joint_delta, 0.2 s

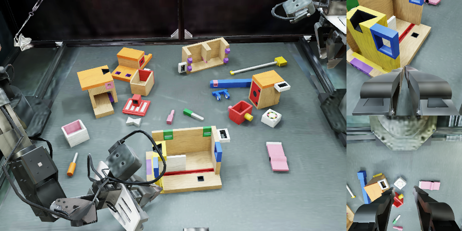R joints 0 -39 38 0 90 1, -3 -311 209, 1 1 -100, -100 0 -1, 29. L joints -51 33 15 70 66 -133, -215 63 36, 50 -71 -50, -82 -58 0, 0. Camera -562 8 586, 72 3 -70, 1 -100 -3

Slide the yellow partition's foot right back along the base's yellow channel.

R500500500500500500501 L509495517507492490500
